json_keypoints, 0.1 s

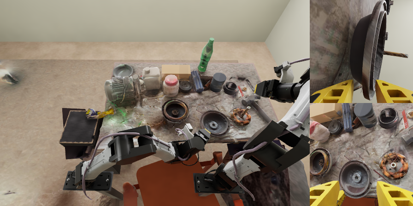R 299 -439 290, 59 27 -76, -1 -94 -35, 41. L 219 -260 40, 66 -67 -33, 23 -23 94, 22. Camera -128 -23 835, 56 2 -83, 2 -100 -1
{"right": {"points": [228.2, -471.8, 381.7, 299.0, -410.3, 300.9, 298.4, -467.5, 279.8]}, "left": {"points": [140.0, -178.8, 79.9, 224.4, -264.7, 60.6, 214.5, -254.8, 20.4]}}

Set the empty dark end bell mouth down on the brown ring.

{"right": {"points": [228.1, -471.7, 381.5, 299.1, -409.9, 300.8, 298.4, -467.9, 279.4]}, "left": {"points": [143.3, -180.3, 79.2, 228.0, -265.8, 59.9, 218.4, -255.6, 19.8]}}
